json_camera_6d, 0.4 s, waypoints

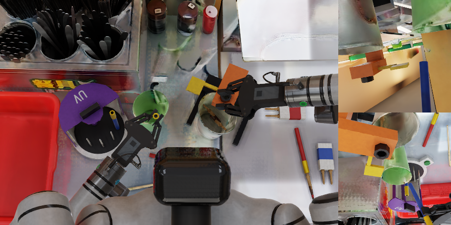R 114 -27 937, -84 7 54, -14 93 -33, 25. L -28 8 1021, 63 -76 18, -77 -64 1, 11. Camera 1220, 0 -33 -95
{"right": {"position": [0.114, -0.027, 0.937], "rotation": [0.528, 0.350, 0.774, -0.139, 0.935, -0.327], "gripper": 0.025}, "left": {"position": [-0.028, 0.008, 1.021], "rotation": [-0.103, 0.144, 0.984, -0.769, -0.639, 0.013], "gripper": 0.011}}

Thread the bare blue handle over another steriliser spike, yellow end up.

{"right": {"position": [0.114, -0.027, 0.937], "rotation": [0.529, 0.350, 0.773, -0.139, 0.934, -0.328], "gripper": 0.026}, "left": {"position": [-0.079, 0.027, 1.024], "rotation": [-0.104, 0.284, 0.953, -0.878, -0.476, 0.046], "gripper": 0.000}}
